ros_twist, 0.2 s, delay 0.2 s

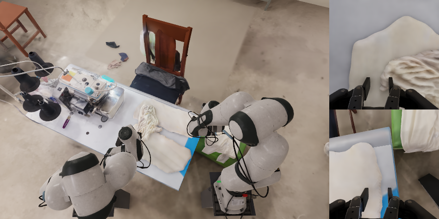R 366 -246 30, 7 10 -99, -55 -82 -12, 38. L 247 149 30, 14 -4 -99, 94 -30 15, 38. Camera -145 -40 1288, 46 1 -89, -1 -100 -2

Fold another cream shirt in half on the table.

right_twist: {linear: {x: 0.000, y: 0.000, z: 0.000}, angular: {x: 0.00, y: 0.00, z: 0.00}}
right_gripper: {position: 0.038}
left_twist: {linear: {x: 0.000, y: 0.000, z: 0.000}, angular: {x: 0.00, y: 0.00, z: 0.00}}
left_gripper: {position: 0.038}
